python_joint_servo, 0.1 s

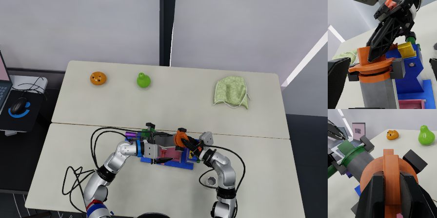R joints -48 -31 -8 1 46 57 36, 382 -81 218, 60 79 -13, 72 -60 -34, 13. L joints -67 43 -31 6 -33 8 -53, 335 -28 243, 18 -96 -23, -88 -5 -48, 81. Camera 39 -18 1109, 47 3 -88, 6 -100 0
right.servo_j([-0.845, -0.545, -0.131, 0.021, 0.798, 0.991, 0.634])
right.gripper.move(0.013)
left.servo_j([-1.164, 0.756, -0.542, 0.113, -0.573, 0.146, -0.930])
left.gripper.move(0.081)

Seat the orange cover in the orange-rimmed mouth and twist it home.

right.servo_j([-0.833, -0.530, -0.118, 0.023, 0.783, 0.973, 0.625])
right.gripper.move(0.000)
